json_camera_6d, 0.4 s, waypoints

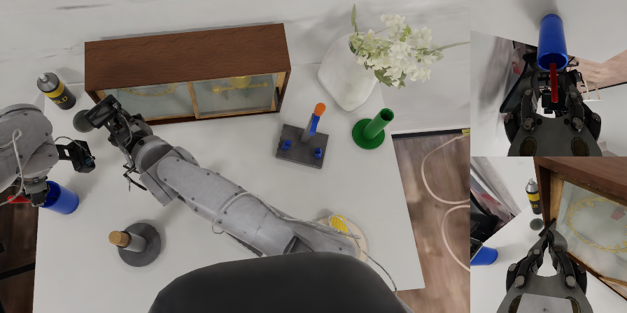R -276 -90 895, -63 -52 57, 72 -67 19, 0. L -431 77 842, -37 42 83, 43 87 -25, 45. Camera 975, 0 -28 -96
{"right": {"position": [-0.276, -0.090, 0.895], "rotation": [-0.282, -0.537, -0.795, 0.721, -0.665, 0.194], "gripper": 0.000}, "left": {"position": [-0.431, 0.077, 0.842], "rotation": [0.826, -0.262, 0.499, 0.428, 0.867, -0.254], "gripper": 0.045}}

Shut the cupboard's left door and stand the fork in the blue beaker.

{"right": {"position": [-0.278, -0.087, 0.895], "rotation": [-0.282, -0.539, -0.794, 0.719, -0.666, 0.197], "gripper": 0.000}, "left": {"position": [-0.431, 0.067, 0.811], "rotation": [0.826, -0.263, 0.499, 0.428, 0.868, -0.252], "gripper": 0.045}}
